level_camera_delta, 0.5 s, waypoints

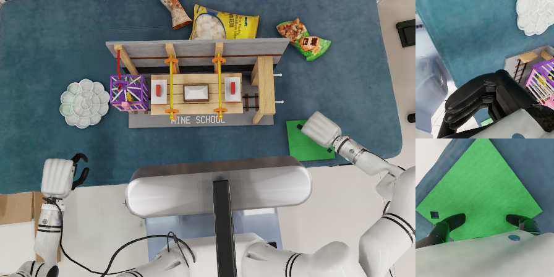R 349 1108 181, 2 100 -1, -79 2 62, 63, tips -1 89 130, -12 144 148, -18 70 92, -34 75 80, -51 77 69. L -360 986 71, 47 81 35, 1 -40 92, 16, tips -2 100 114, 16 118 144, 20 69 88, 37 74 78, 53 78 69. Camera 1127, 0 99 15, 100 0 0

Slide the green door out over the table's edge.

R501503499500500500507t500500500i500498500 L500499500500499500506t500500499i500499500
